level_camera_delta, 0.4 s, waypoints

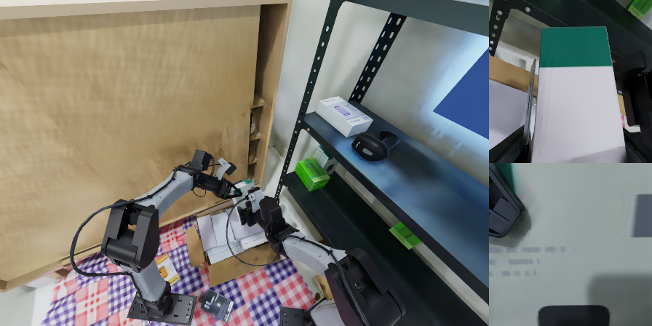R 36 689 397, -45 46 77, 86 1 51, 88. L -13 644 426, 84 54 7, 42 -55 -72, 56. Camera 1214, 2 74 67, 100 -3 0

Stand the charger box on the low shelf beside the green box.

R500502500500500500493 L500500500500501500543
